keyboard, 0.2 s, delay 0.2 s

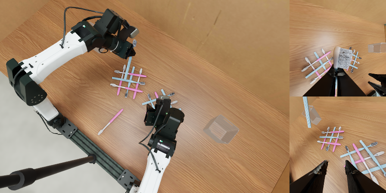R 39 776 160, -26 63 73, 94 34 4, 31. L -45 711 382, 61 79 7, 64 -44 -63, 4. Camera 946, 1 97 26, 100 -1 0

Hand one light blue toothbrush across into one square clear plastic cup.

R> d6 f8 s6 k2 q2 l2 L> a14 r5 w16 i3 q2 x4
